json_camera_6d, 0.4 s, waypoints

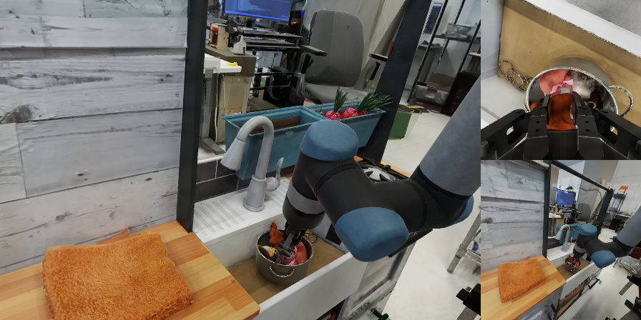R 103 172 674, -9 70 71, -48 59 -64, 26. Camera 411, 14 -89 -44
{"arm": {"position": [0.103, 0.172, 0.674], "rotation": [0.871, 0.402, -0.282, -0.482, 0.594, -0.644], "gripper": 0.026}}

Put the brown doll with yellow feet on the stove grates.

{"arm": {"position": [0.138, 0.089, 0.626], "rotation": [0.876, 0.370, -0.310, -0.477, 0.573, -0.666], "gripper": 0.000}}
